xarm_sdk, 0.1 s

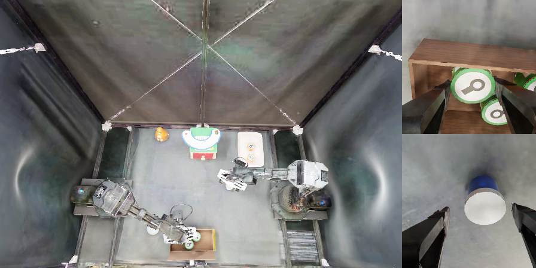R 68 -146 46, 0 2 -100, -47 -88 -2, 62. L -188 96 28, 1 -1 -100, 19 -98 1, 42. Camera -212 17 1258, 43 -1 -90, 1 -100 1
right.set_servo_cartesian([67.7, -145.9, 46.3, -178.7, 0.5, -27.9])
right.set_gripper_position(717)
left.set_servo_cartesian([-187.8, 95.7, 28.0, 179.7, -0.3, 11.2])
left.set_gripper_position(492)

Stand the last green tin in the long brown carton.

right.set_servo_cartesian([66.7, -150.1, 41.4, -179.2, 0.3, -27.8])
right.set_gripper_position(703)
left.set_servo_cartesian([-188.0, 95.7, 28.2, 179.6, -0.3, 11.2])
left.set_gripper_position(374)
